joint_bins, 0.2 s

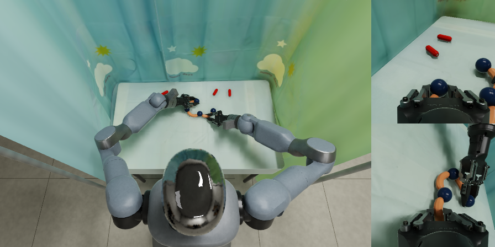R joints 3 36 -68 91 11 3 -12, 538 -95 19, 45 63 -63, 78 7 62, 18. L joints 2 -63 50 -57 -48 10 33, 645 -38 15, 33 -75 -57, -92 -40 0, 34. Camera -33 7 1215, 40 2 -92, 1 -100 -2

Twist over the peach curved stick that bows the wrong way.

134 127 129 124 134 137 108 82 128 128 128 128 128 128 128 121
